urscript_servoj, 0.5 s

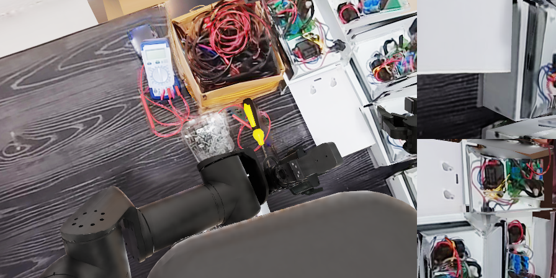R joints 15 -107 54 -136 -84 -22 -34, 297 -369 221, 66 2 -75, 4 -100 0, 49. L joints -32 1 -96 -67 35 18 -2, 248 -261 38, 9 -76 -64, -99 -12 1, 2. Camera 158 30 939, 23 -6 -97, -25 -97 0
servoj([0.2656, -1.8617, 0.9359, -2.3770, -1.4640, -0.3806, -0.5977]) # right
rq_move(138) # right
servoj([-0.5607, 0.0106, -1.6671, -1.1639, 0.6055, 0.3113, -0.0388]) # left
rq_move(250) # left

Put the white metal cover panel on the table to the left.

rq_move(135) # right
servoj([-0.5699, 0.0984, -1.6684, -1.3328, 0.6288, 0.3803, 0.0137]) # left
rq_move(255) # left
